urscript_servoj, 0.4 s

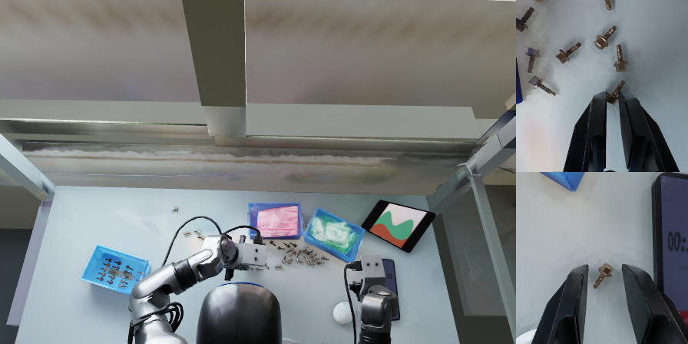R joints -2 -29 -20 -24 1 81 38, 198 -288 13, 42 3 -91, 5 -100 -1, 25. L joints -54 35 -57 -7 1 52 -56, 244 4 12, -3 -42 -91, -100 9 -1, 9. Camera 1 -7 1031, 45 -1 -89, 1 -100 2
servoj([-0.0301, -0.5140, -0.3551, -0.4137, 0.0145, 1.4149, 0.6661]) # right
rq_move(176) # right
servoj([-0.9486, 0.6066, -0.9899, -0.1143, 0.0146, 0.9123, -0.9846]) # left
rq_move(227) # left

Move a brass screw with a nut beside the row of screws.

servoj([-0.0302, -0.5104, -0.3518, -0.4003, 0.0105, 1.3907, 0.6628]) # right
rq_move(179) # right
rq_move(255) # left
